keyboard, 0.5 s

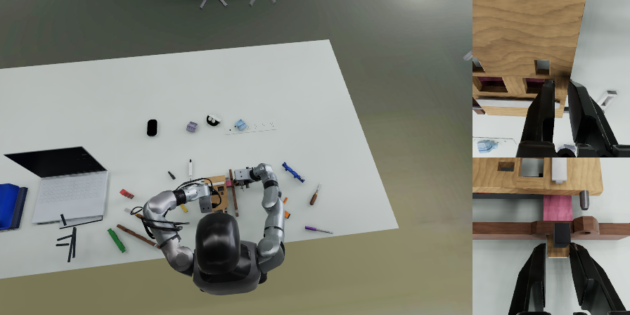R 1 1063 304, -69 71 -11, -15 0 99, 20. L -141 1041 256, -4 97 25, -99 0 -14, 12. Camera 1083, 0 93 38, 100 0 0

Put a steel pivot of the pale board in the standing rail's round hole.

R> x20 L> a1 f2 q1 l1 x12
